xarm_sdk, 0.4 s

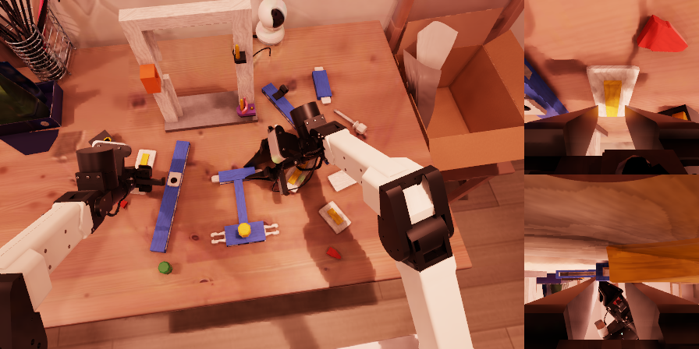R 482 -31 21, -1 87 -50, -100 0 2, 27. L 525 228 24, 63 -16 -76, 25 97 1, 31. Camera 152 -4 752, 40 -7 -91, -16 -99 0
right.set_servo_cartesian([482.3, -31.4, 21.4, 177.3, 60.3, -92.2])
right.set_gripper_position(265)
left.set_servo_cartesian([524.7, 227.9, 24.0, 179.6, 40.1, 165.4])
left.set_gripper_position(302)

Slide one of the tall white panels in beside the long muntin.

right.set_servo_cartesian([486.4, -35.5, 14.7, 178.8, 58.7, -91.9])
right.set_gripper_position(0)
left.set_servo_cartesian([525.4, 228.0, 15.6, 179.6, 40.0, 165.5])
left.set_gripper_position(252)
